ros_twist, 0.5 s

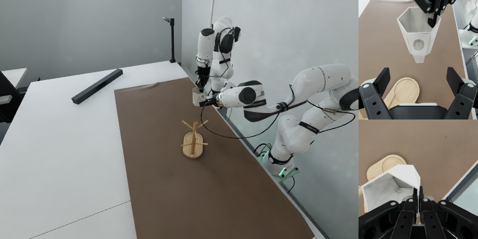R 383 -5 334, 2 1 -100, -83 -56 -2, 4. L 405 117 335, 6 -78 -62, -100 -8 0, 88. Camera 840 846 953, -25 -70 -67, -94 34 0

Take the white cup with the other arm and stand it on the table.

right_twist: {linear: {x: 0.001, y: 0.003, z: 0.001}, angular: {x: 0.00, y: 0.00, z: 0.00}}
right_gripper: {position: 0.000}
left_twist: {linear: {x: -0.001, y: -0.051, z: -0.047}, angular: {x: -0.05, y: 0.09, z: -0.01}}
left_gripper: {position: 0.088}
